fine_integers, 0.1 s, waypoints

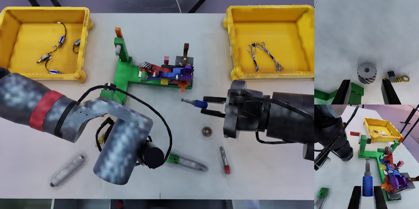R 258 -110 215, 28 83 -48, 96 -20 20, 16. L 212 104 48, 19 18 -97, -69 73 0, 45. Camera 143 3 602, 29 0 -96, 1 -100 0
25809,-10990,21498,-17307,-15855,-12112,1557,21184,10406,4841,-10694,26909,1398,4466

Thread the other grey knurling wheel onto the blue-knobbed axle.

25716,-11078,21538,-17296,-15882,-12120,0,21361,10818,3648,-10964,26807,1397,4528
